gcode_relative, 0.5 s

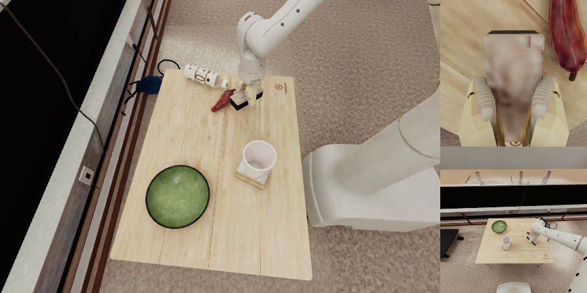R 487 -228 72, 0 0 -100, 62 -79 0, 64. Camera 559 325 703, 3 -46 -89, -100 -6 0

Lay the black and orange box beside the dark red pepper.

G91 G1 X-3.1 Y-17.7 Z-11.1 A-0.1 B0.1 C1.2 S23.5
